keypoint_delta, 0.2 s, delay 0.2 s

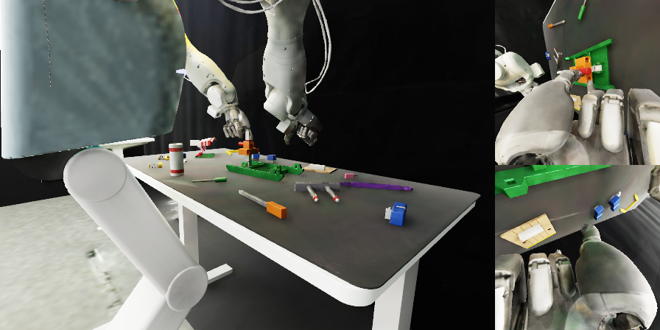R 188 103 924, -7 84 54, -100 -7 -2, 70, tips -47 -55 206, -43 -135 205, -18 -75 101, 2 -78 93, 20 -85 82. L -19 91 966, 0 60 -80, 40 73 55, 22, tips -45 84 194, -44 115 195, -21 77 100, 0 79 94, 18 86 83. Camera 200, 0 19 98, 100 0 0

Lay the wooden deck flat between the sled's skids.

R525536481548502458557494541i500500500r500500500 L500500500502503503498496498t500501500i500499500
